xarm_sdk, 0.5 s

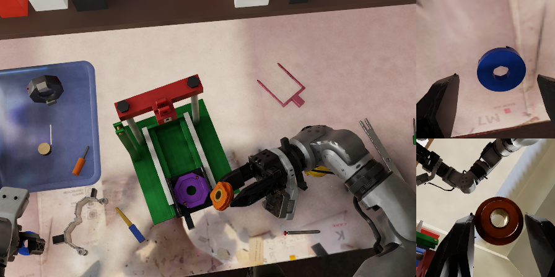R 215 -19 193, -41 89 17, -55 -39 74, 44. L 185 356 25, 0 0 -100, -22 -97 0, 69. Camera 107 22 899, 27 -3 -96, -9 -100 0
right.set_servo_cartesian([215.3, -18.6, 192.7, 77.2, 40.8, -163.5])
right.set_gripper_position(466)
left.set_servo_cartesian([185.0, 356.1, 25.3, 179.7, 0.1, -12.9])
left.set_gripper_position(738)

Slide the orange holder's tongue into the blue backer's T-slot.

right.set_servo_cartesian([215.3, -18.7, 192.6, 77.3, 40.8, -163.5])
right.set_gripper_position(3)
left.set_servo_cartesian([186.5, 352.7, 19.0, 179.3, -0.4, -13.1])
left.set_gripper_position(745)
